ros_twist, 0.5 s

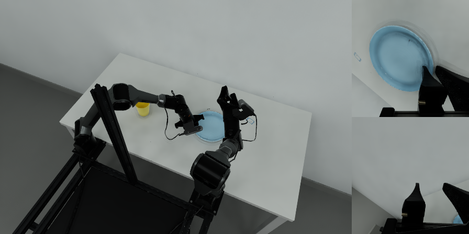R 328 -243 308, 92 37 15, 34 -55 -76, 59. L 291 -120 17, 19 -27 -94, -52 79 -33, 25. Camera -368 -322 1069, 53 24 -81, 41 -91 0

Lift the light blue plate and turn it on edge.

right_twist: {linear: {x: 0.000, y: 0.000, z: 0.000}, angular: {x: 0.00, y: 0.00, z: 0.00}}
right_gripper: {position: 0.058}
left_twist: {linear: {x: 0.000, y: 0.000, z: 0.009}, angular: {x: 0.00, y: 0.00, z: 0.00}}
left_gripper: {position: 0.025}
